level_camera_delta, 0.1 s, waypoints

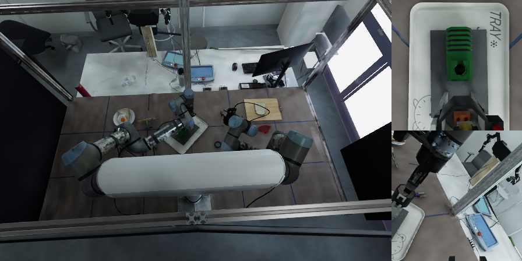R 209 1257 726, -45 52 73, 39 -62 68, 31. L -60 1439 800, -3 100 -3, -79 0 62, 16. Camera 1651, 0 91 42, 100 0 0

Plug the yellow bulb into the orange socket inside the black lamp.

R501500500500500501501 L502504498499500500484
